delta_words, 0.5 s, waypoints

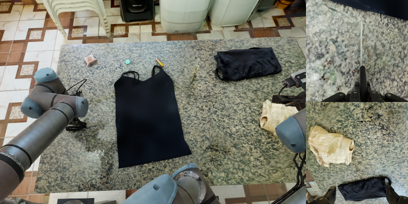R 490 644 296, 20 88 43, -97 12 20, 86. L -378 939 317, 11 95 -30, 17 -32 -93, 13. Camera 1000, 0 91 42, 100 0 0

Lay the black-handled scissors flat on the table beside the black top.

R right 0 open 1 L left 5 down 16 away 14 tipnear 19 tipright 4 close 13
